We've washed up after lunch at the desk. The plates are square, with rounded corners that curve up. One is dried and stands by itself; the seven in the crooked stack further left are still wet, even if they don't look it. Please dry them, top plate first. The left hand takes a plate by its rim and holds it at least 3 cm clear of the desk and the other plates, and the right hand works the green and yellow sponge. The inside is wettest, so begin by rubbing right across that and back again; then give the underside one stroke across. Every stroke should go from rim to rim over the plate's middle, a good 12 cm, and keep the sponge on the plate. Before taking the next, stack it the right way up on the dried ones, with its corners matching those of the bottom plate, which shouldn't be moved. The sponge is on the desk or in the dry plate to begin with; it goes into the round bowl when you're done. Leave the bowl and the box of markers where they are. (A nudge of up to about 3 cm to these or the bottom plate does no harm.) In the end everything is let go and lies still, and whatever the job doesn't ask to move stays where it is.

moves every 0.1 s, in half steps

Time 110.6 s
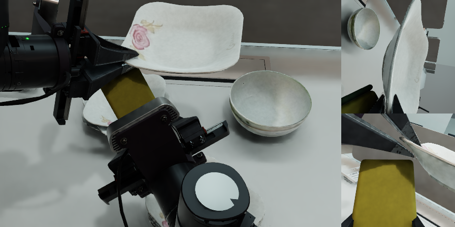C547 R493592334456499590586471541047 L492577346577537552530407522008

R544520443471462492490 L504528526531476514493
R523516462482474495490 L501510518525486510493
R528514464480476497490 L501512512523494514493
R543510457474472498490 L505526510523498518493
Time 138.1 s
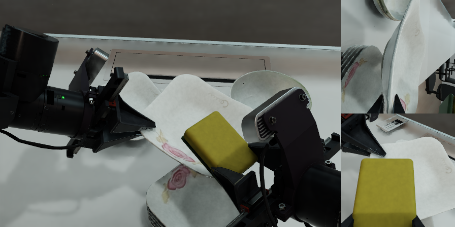C547 R520593317439544566575505566047 L496603337583551522552415500010

R559514488461494489490 L513532461489528491491
R543510489471494492490 L512524471491522491491
R541514483469490492490 L512524471493520490491
R549514487465490490490 L514522471497520488491
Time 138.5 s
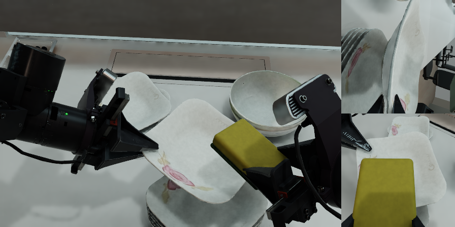C547 R530594317442559556575514564047 L498610332586549510549413500010

R539508487473492492490 L512518473497518490491
R531512482474488494490 L512514477499516490491
R531508484474486494490 L513510479501514488491
R533508488475488494490 L512514477499514488491
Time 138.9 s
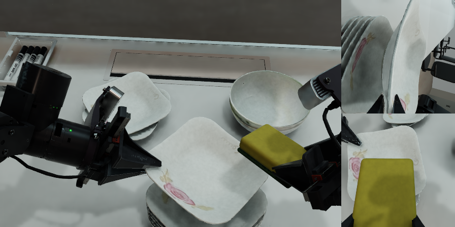C547 R538595317444570544575520563047 L498615329588547504547412500010

R521508484482488497490 L511508481499512490491
R515504483484488499490 L509500485503512490491
R511502485484490499490 L509500485503510492491
R509502487484490499490 L509500485501510492491
